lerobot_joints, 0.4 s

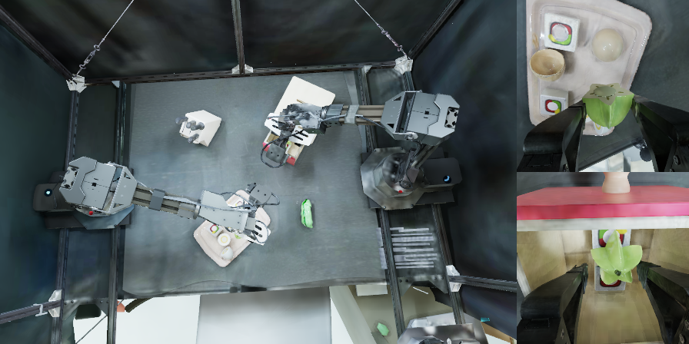R joints -23 11 23 -5 55 -77, 158 -143 48, 6 -4 -100, 53 85 0, 47. L joints -16 26 -9 0 72 -72, -133 22 88, 0 0 -100, -57 -82 0, 41. Camera -197 -21 1030, 24 -1 -97, -7 -100 0
{"right_j1.pos": -23.2, "right_j2.pos": 11.1, "right_j3.pos": 23.3, "right_j4.pos": -5.1, "right_j5.pos": 55.4, "right_j6.pos": -77.2, "right_grip.pos": 76, "left_j1.pos": -15.6, "left_j2.pos": 26.3, "left_j3.pos": -8.6, "left_j4.pos": 0.2, "left_j5.pos": 72.0, "left_j6.pos": -72.1, "left_grip.pos": 67}

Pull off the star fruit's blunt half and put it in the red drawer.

{"right_j1.pos": -23.1, "right_j2.pos": 10.8, "right_j3.pos": 23.2, "right_j4.pos": -5.3, "right_j5.pos": 55.3, "right_j6.pos": -77.1, "right_grip.pos": 77, "left_j1.pos": -16.0, "left_j2.pos": 28.3, "left_j3.pos": -6.0, "left_j4.pos": 0.3, "left_j5.pos": 67.3, "left_j6.pos": -72.5, "left_grip.pos": 32}
